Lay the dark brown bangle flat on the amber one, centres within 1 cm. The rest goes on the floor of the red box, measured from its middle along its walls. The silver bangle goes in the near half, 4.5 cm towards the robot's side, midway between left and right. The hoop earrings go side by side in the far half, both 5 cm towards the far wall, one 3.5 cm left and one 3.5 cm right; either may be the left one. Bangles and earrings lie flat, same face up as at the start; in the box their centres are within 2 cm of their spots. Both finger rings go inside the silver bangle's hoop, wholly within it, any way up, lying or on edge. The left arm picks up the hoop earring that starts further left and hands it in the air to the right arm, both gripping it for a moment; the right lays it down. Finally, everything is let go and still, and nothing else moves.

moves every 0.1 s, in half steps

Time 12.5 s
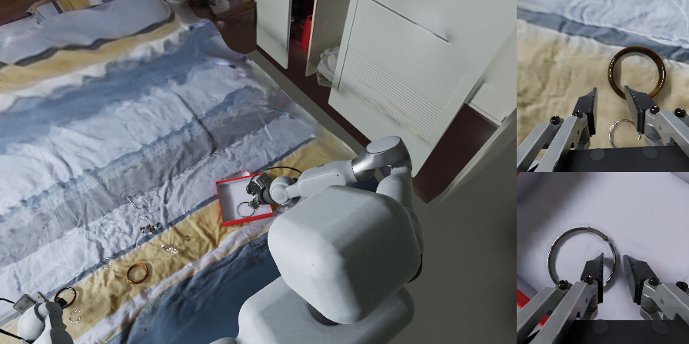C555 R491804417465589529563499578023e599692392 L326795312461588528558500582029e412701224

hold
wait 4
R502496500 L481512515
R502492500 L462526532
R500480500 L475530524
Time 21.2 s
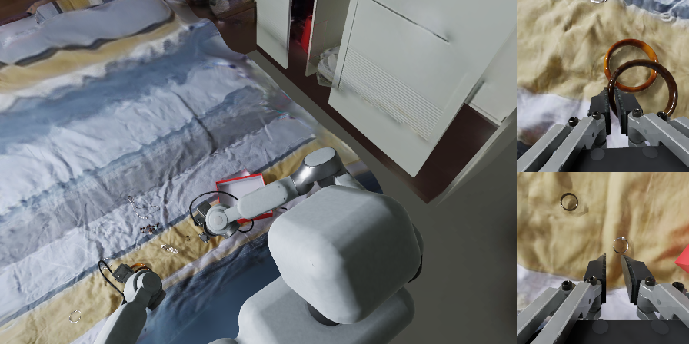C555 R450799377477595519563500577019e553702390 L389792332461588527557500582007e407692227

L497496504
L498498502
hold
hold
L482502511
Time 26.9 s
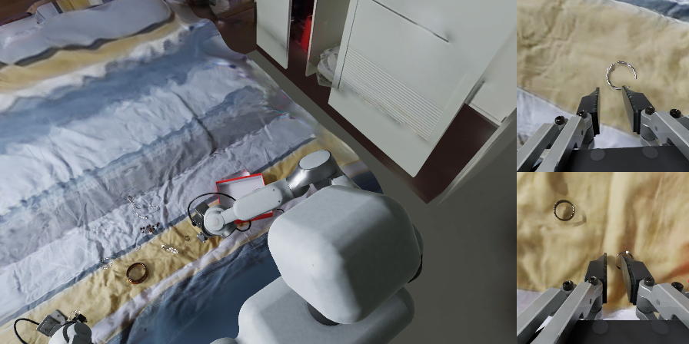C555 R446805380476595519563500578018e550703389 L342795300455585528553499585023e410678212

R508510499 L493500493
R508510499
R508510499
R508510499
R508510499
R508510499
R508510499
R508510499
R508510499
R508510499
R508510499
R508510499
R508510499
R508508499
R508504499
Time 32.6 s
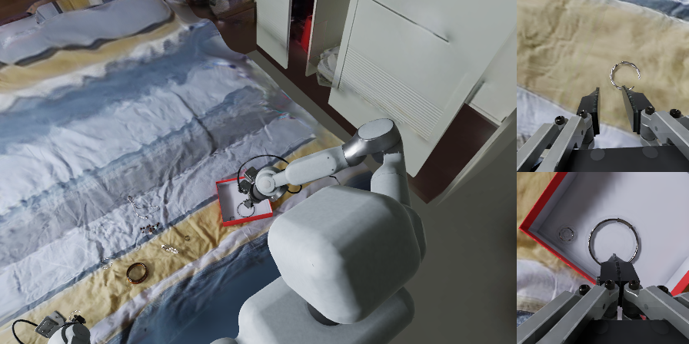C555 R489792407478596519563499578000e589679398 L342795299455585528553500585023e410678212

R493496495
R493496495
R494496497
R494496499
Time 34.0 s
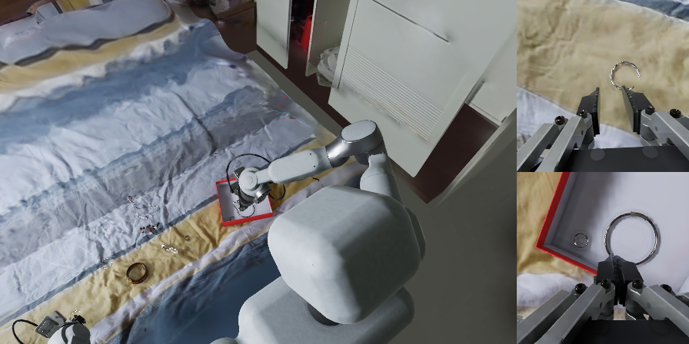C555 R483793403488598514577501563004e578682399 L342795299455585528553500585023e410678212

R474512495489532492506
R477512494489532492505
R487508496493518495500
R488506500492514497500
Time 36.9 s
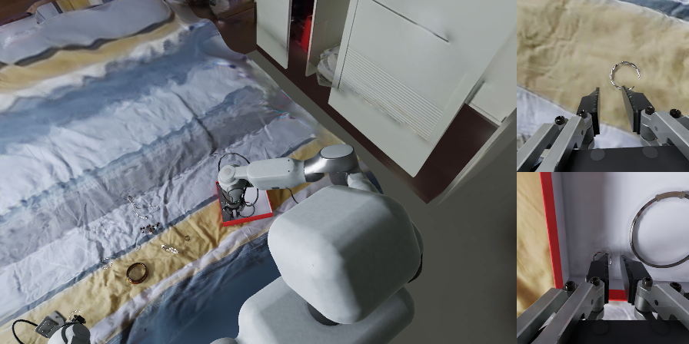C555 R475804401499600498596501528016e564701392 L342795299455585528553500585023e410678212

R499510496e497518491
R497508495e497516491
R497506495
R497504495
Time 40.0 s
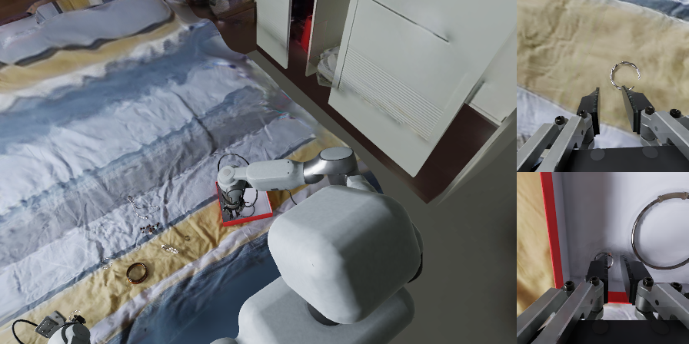C555 R474805401500600499596501528017e563703392 L342795299455585528553500585023e410678212

R497504491498500500483
R497504491498500500483
R495504491500500500491
R497502495
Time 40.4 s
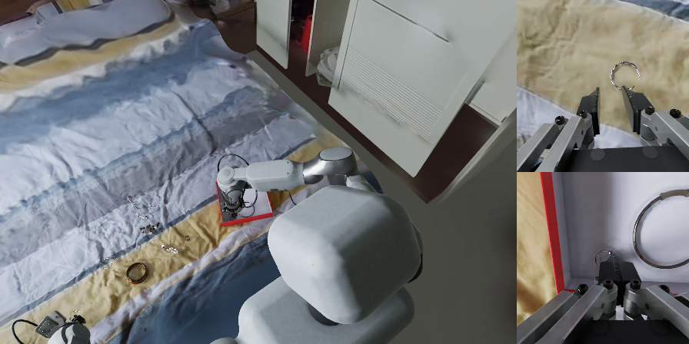C555 R474805401500600499596500527002e563703391 L342795299455585528553500585023e410678212

R499502496
R499502496
R499502496
R499500496
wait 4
R500496498
R500490500
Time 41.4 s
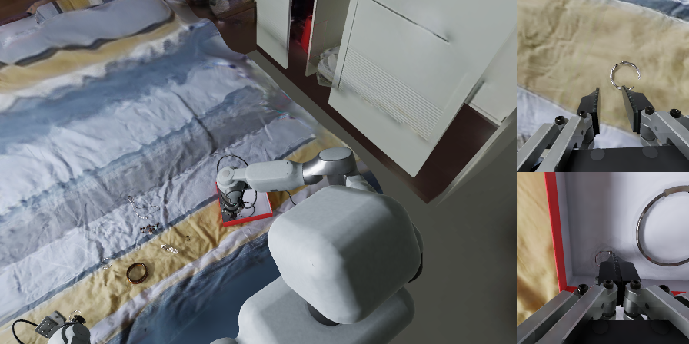C555 R474805400500600498596501528002e563703392 L342795299455585528553500585023e410678212

R513478519
R526468537
R539474558
R539486556
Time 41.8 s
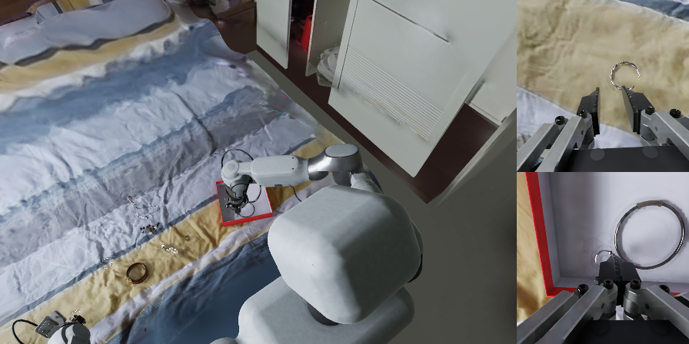C555 R479802405500600498596501528002e567701393 L342795299455585528553500585023e410678212

R534492547
R519492532e518502499
R515496529e514504498
R518502525
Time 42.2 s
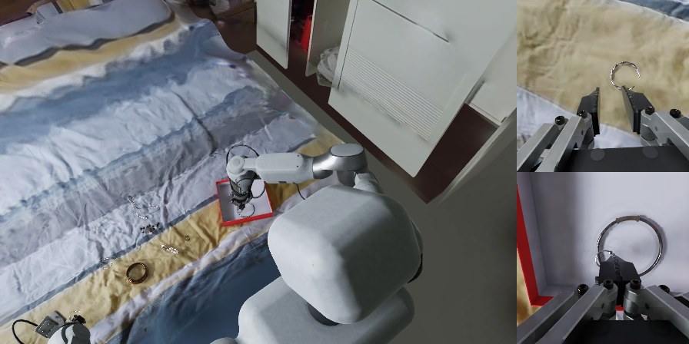C555 R482802409500600498596501529002e571701393 L342795299455585528553500585023e410678212

R523504530
R518502527
R516502525
R513500521
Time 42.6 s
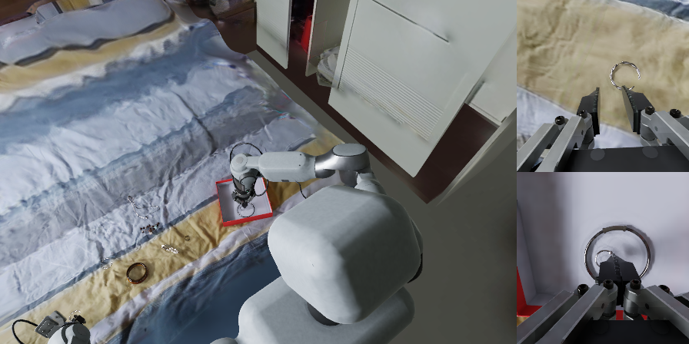C555 R485803412500600498596501528002e572701393 L342795299455585528553500585023e410678212

R511502516
R506506513
R506508511
R504508511
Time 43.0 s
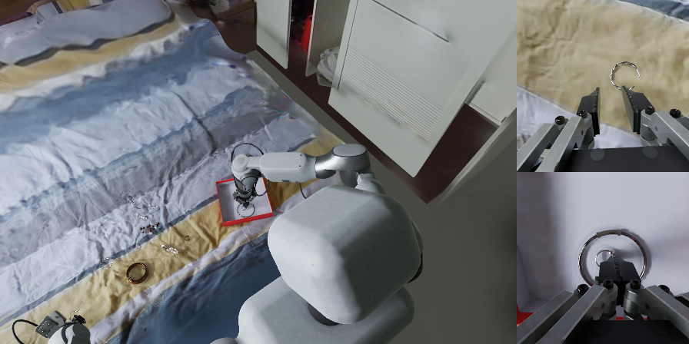C555 R485805413500600498596501528002e572701393 L342795299455585528553500585023e410678212

R503502509500500500515
R503500509500500500515
R504500511502502500512
R510500512
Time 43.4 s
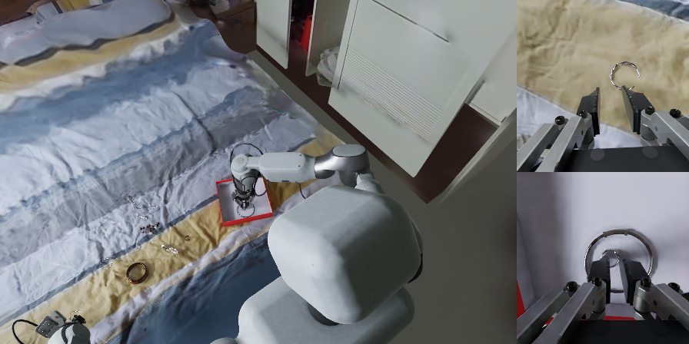C555 R484805412498600497596502528014e572702393 L342795299455585528553500585023e410678212

R512502512
R514502513
R514502513
R512502510
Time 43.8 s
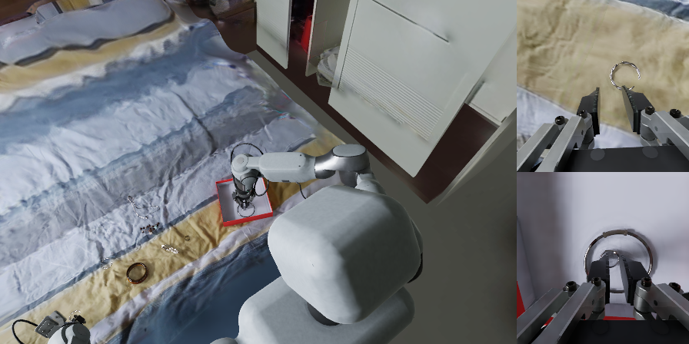C555 R484804412498600498596502528015e572702393 L342795299455585528553500585023e410678212

R510502510
R510502510
R509502508
R509502508
R509502508
R507502507
R507502505
R507502505
R507502505
R507502505
R507502505
R507502505
R505502505
R505502505
R505502505
R505502505
R505502505
R505496505
R505490505
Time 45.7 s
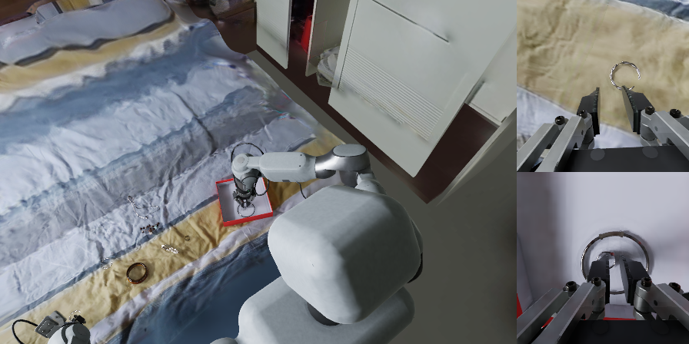C555 R485805413499600498596501528015e572702393 L342795299455585528553500585023e410678212

R505478505
R494466499
R483444495
R479430494
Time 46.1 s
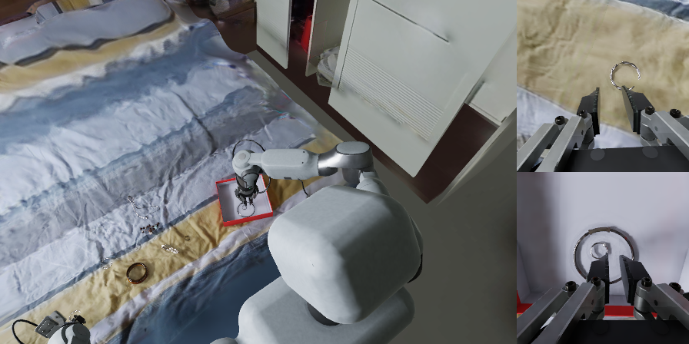C555 R488799413502600498596499527015e574699394 L342795299455585528553500585023e410678212

R460430485505492505500
R446438474507488505500
R430458457507486507500
R425472452509484508500
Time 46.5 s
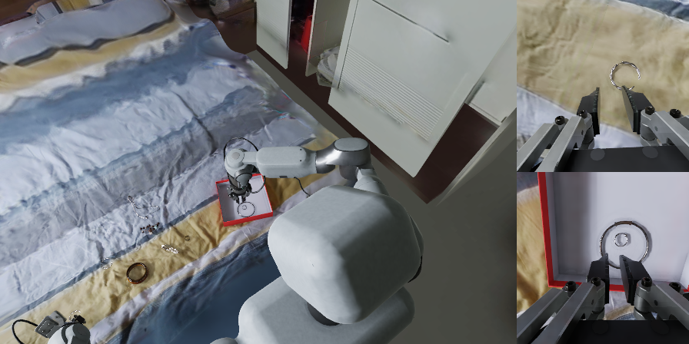C555 R479790409500600504594499533015e571697395 L342795299455585528553500585023e410678212

R426486448509482506500
R424490448509484506500
R425490450511484508500
R427490451509484508500e452492498
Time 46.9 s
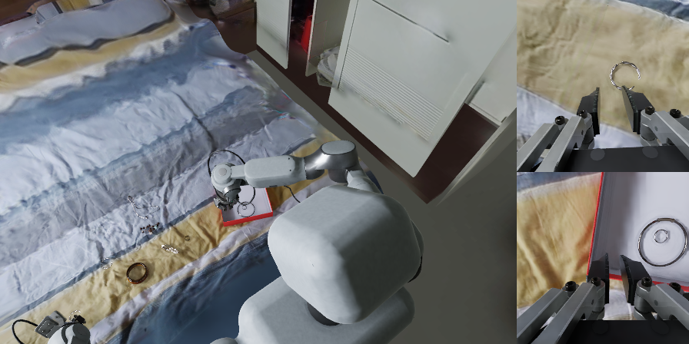C555 R467789400496599511590499543015e562698394 L342795299455585528553500585023e410678212

R428492447509484508500e448488497
R427490451509484508500
R430490449509482508500
R429490451509484508500
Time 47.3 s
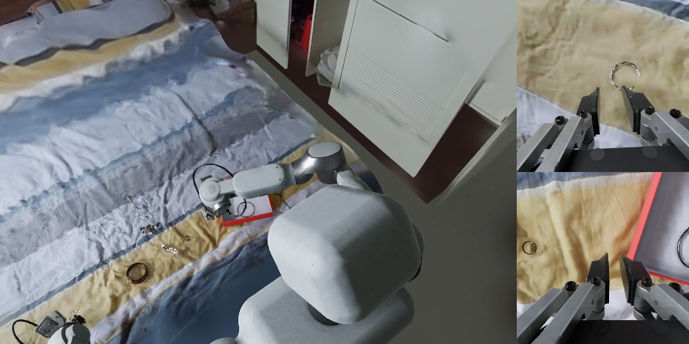C555 R455789392491598517585499552015e552698392 L342795299455585528553500585023e410678212

R430494449509484508500
R428500449509484508500e446494484
R432510449507484507500e446498482
R435512456507484507500
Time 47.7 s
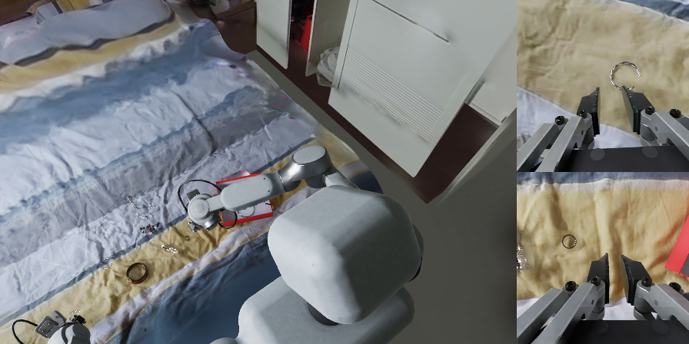C555 R442791383485596522579499561015e542698389 L342795299455585528553500585023e410678212

R460506473503492505500
R466512474503494505500
R462514475505492507500
R462518465501490504500
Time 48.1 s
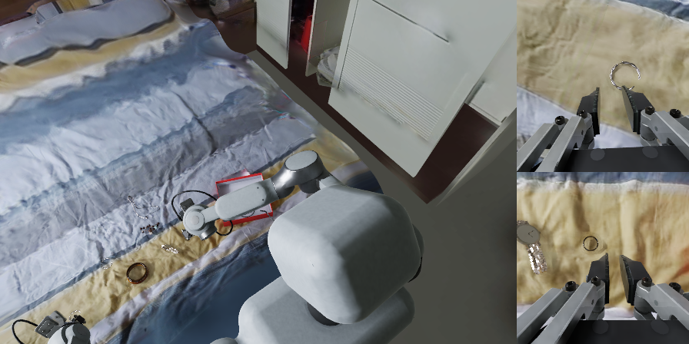C555 R436795379481595525576499565015e537700386 L342795299455585528553500585023e410678212

R474510477500494502500
R476506484501496504500
R477506482501496504500
R479506478
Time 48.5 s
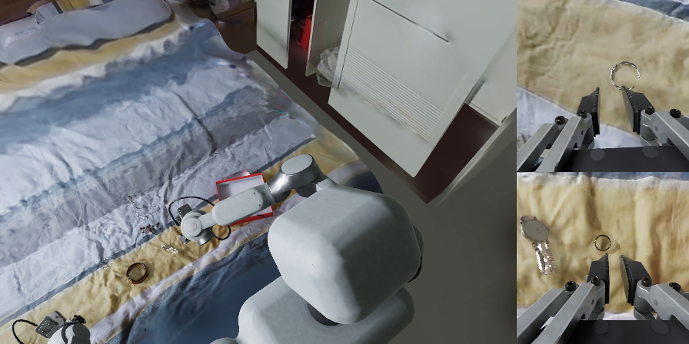C555 R433798377479594526575498566015e535702383 L342795299455585528553500585023e410678212

R479502482500496502500
R480502486501496504500
R480502484e494516489
R483504483500496502500e494518487
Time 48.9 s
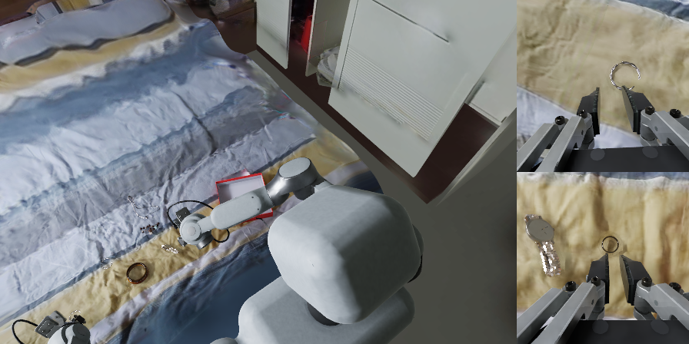C555 R431800376478594527574498568015e534703382 L342795299455585528553500585023e410678212

R481500480
R484494487
R488492490
R489492492
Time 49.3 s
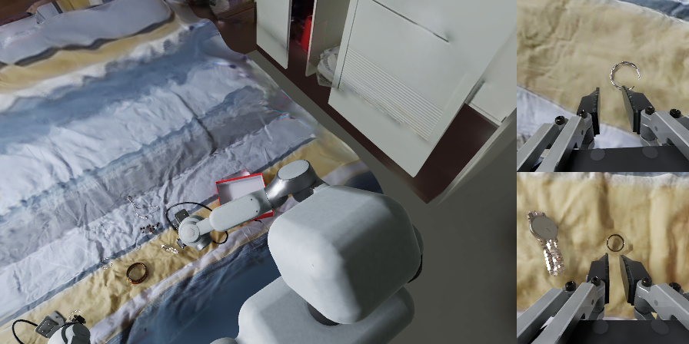C555 R430800375478594526573498568015e533705381 L342795299455585528553500585023e410678212

R489492492
R489492492
R490492490
R491492492
R493494495
R496496497
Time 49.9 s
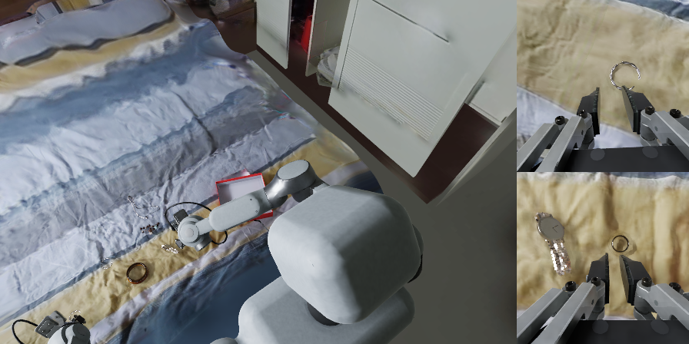C555 R429799374477594526573499568015e532705381 L342795299455585528553500585023e410678212

hold
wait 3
R494510509
R489518516
R490520521
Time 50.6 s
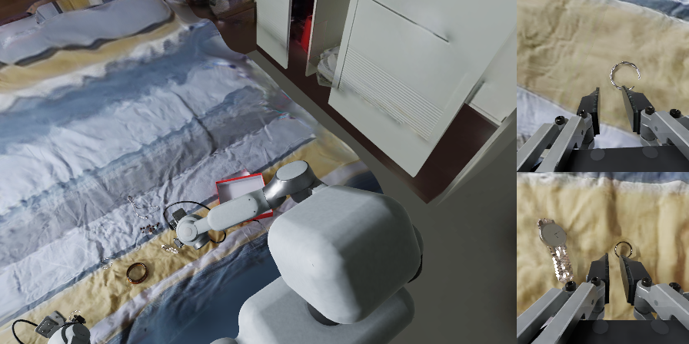C555 R427800375476594525573500569015e532705380 L342795299455585528553500585023e410678212

R495520515
R496514511e501516492
R501516506e506520491
R502518500
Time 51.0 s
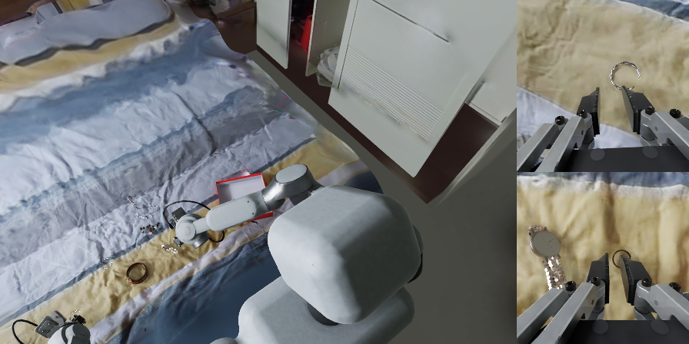C555 R426803377477594526573499569015e531707378 L342795299455585528553500585023e410678212

R502516498
R502512500
R502514500
R504516499
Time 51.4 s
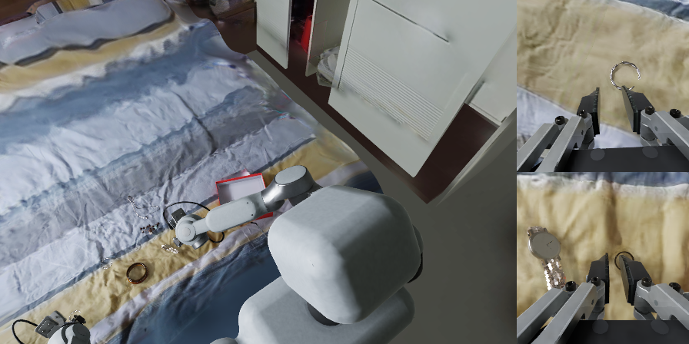C555 R426804377476594526573499569015e531708378 L342795299455585528553500585023e410678212

R506516499500500500485
R509516497500500500485
R512514500500500498492
R512512500
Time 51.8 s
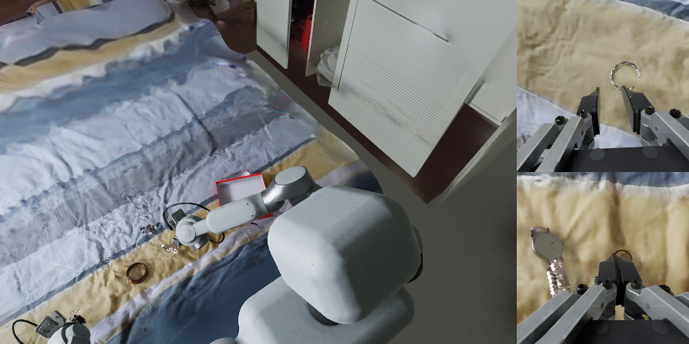C555 R425805377475593526572500569002e531708378 L342795299455585528553500585023e410678212

R512512500
R512512500
R512512500
R512512500
R512512500
R512512500
R512512500
R512512500
R510512500
R510512500
R510510502
R510510500
R510512500
R510512500
R510510500
R510506500
R510502500
R510488502
R506476501
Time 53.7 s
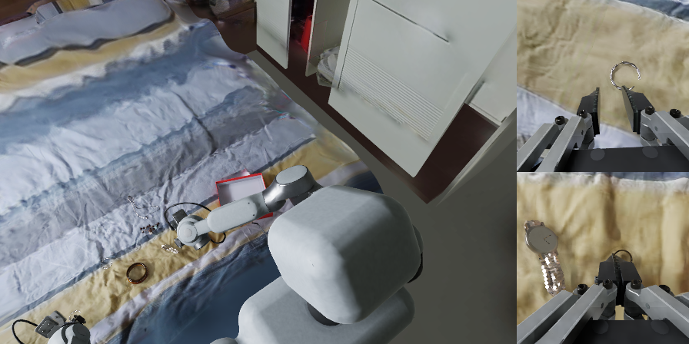C555 R427804377477594526573499569002e532708378 L342795299455585528553500585023e410678212

R501452504
R499432506
R518436515e534490524
R537446519500498502498e552494529
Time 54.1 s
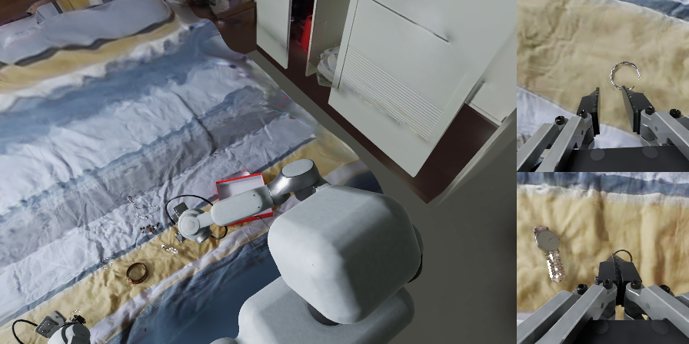C555 R431795379477594526573499569002e537705383 L342795299455585528553500585023e410678212

R553468522500496502498
R555478522
R559486525500496502498
R561490525500494502498
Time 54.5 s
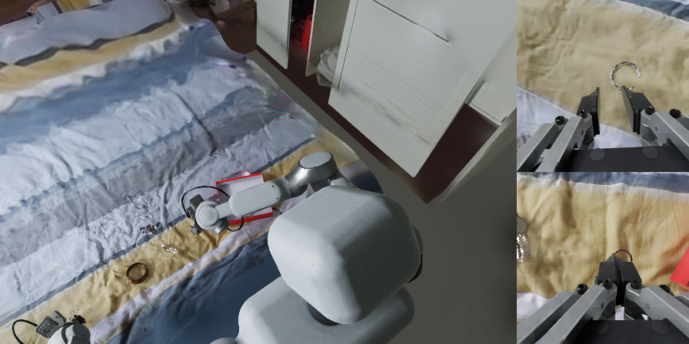C555 R444792383476594525571499570002e550704389 L342795299455585528553500585023e410678212

R562492527
R563492525502496500498
R561492523
R559492525502496502498
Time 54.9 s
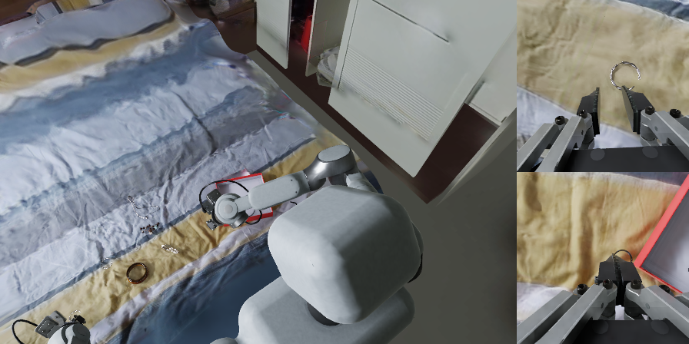C555 R458792388476594524569499572002e564701392 L342795299455585528553500585023e410678212

R560492527502494502498
R563492525
R562492527500496502498
R560492527
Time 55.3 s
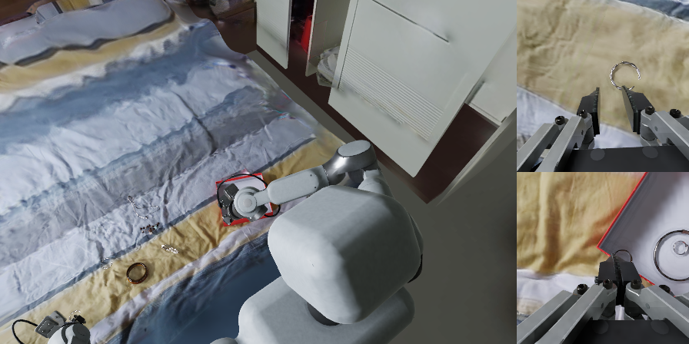C555 R471792394475594523567500574002e579698394 L342795299455585528553500585023e410678212

R562492529502496500498
R559492525
R534492516
R530492515
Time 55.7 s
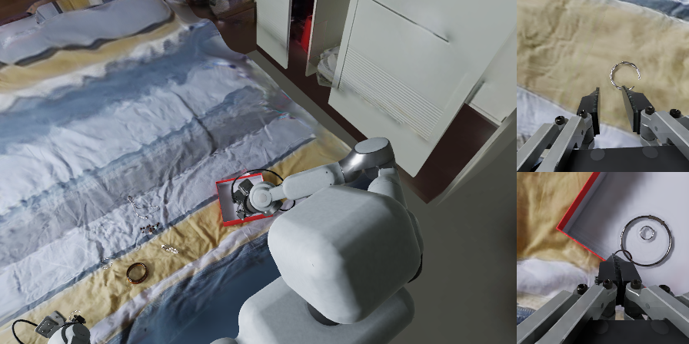C555 R482792397475594523566499575002e590694394 L342795299455585528553500585023e410678212

R530490515500496502498
R537494523
R520492516
R514492511
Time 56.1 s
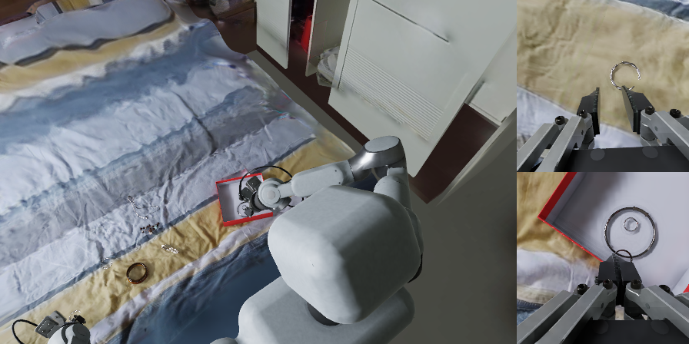C555 R489792400475594522565499576002e596692393 L342795299455585528553500585023e410678212

R512492510
R514494513502498502498e511476504
R510494510e509474506
R512492514
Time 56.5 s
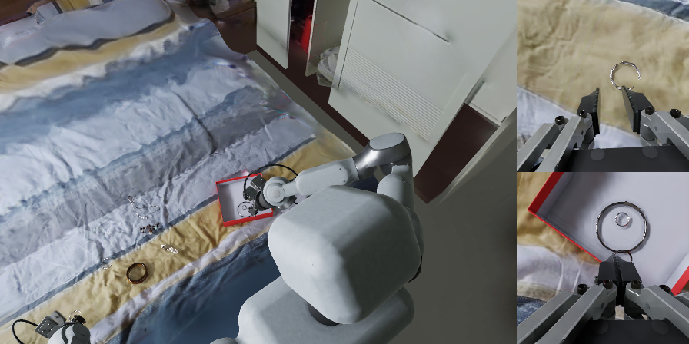C555 R492792401474594522564500576002e599689393 L342795299455585528553500585023e410678212

R508492510
R508492510
R505492509
R499492506e499486504
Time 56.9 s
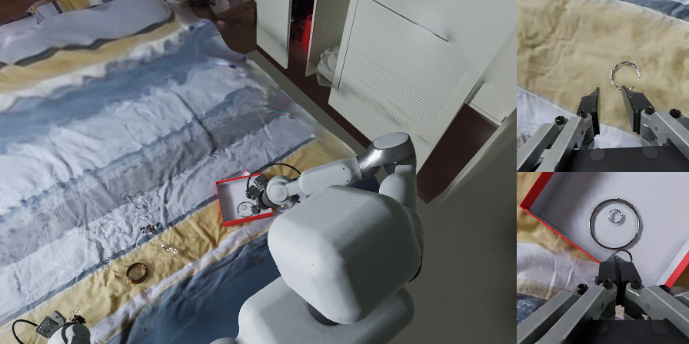C555 R494792402474594522565500576002e601688393 L342795299455585528553500585023e410678212

R495492505e495486505
R493492505
R491492503
R491494503
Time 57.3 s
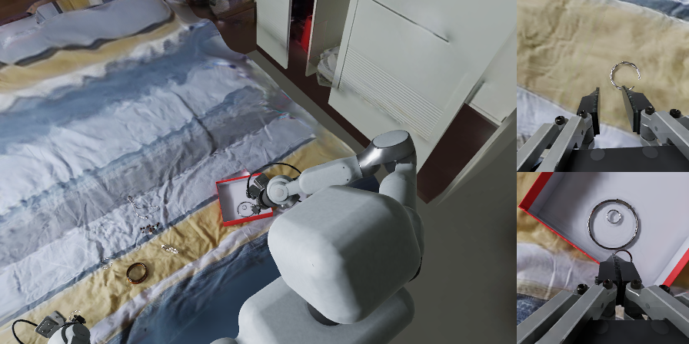C555 R494792402474594522564500576002e601686393 L342795299455585528553500585023e410678212

R494494501
R495496503
R498498502
hold
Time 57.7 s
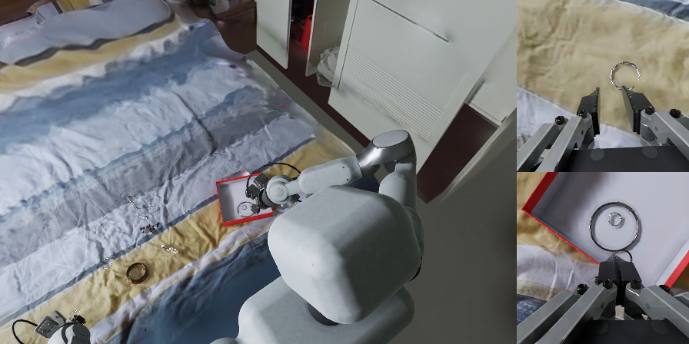C555 R494791402474594523564500577002e600686393 L342795299455585528553500585023e410678212

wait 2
R482516511
R466530518
R475528516
R490528512
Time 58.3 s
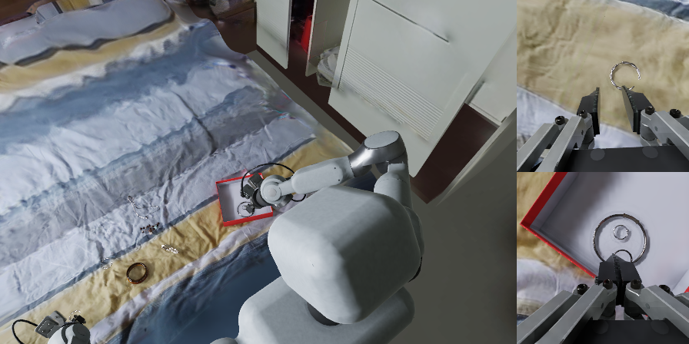C555 R488795405473594523564500577002e595688394 L342795299455585528553500585023e410678212

R492532509
R493532505
R495526503e479500504
R495522503e481496505
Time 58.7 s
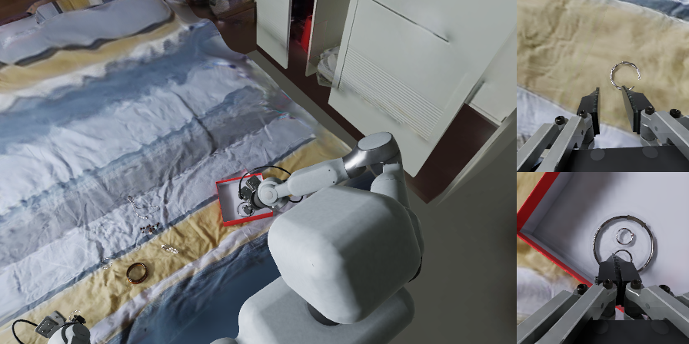C555 R486800406473594523564500577002e591690395 L342795299455585528553500585023e410678212

R499512504
R501510504
R502514502
R502516500
